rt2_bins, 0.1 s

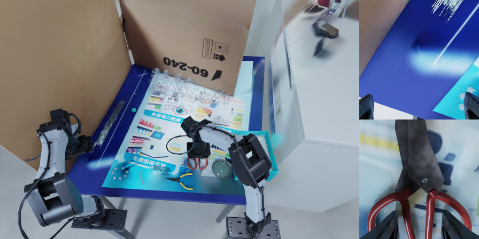R 291 -82 18, -1 -1 -100, 8 -100 1, 41. L 225 413 135, 14 7 -99, 41 -91 0, 84. Camera -154 -13 972, 57 2 -82, 6 -100 1

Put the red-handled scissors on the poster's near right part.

0 126 126 142 129 125 134 147 128 128 128 128 128 128 36
